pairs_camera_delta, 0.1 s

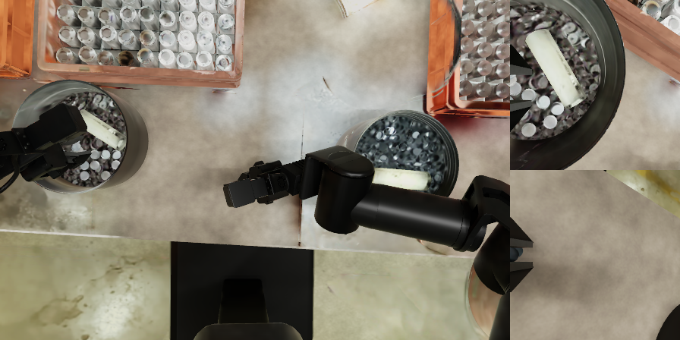R -22 36 845, -52 11 85, -25 -97 -3, 15. L -338 -42 696, 20 -14 97, 45 89 3, 26. Camera 867, 4 2 -100

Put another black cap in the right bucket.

R: position x=+6 y=-1 z=-14 rotation rx=-0.1 ry=-0.5 rz=+1.3 grip=-6 | L: position x=+15 y=+4 z=-14 rotation rx=+0.9 ry=+1.5 rz=+2.1 grip=-1
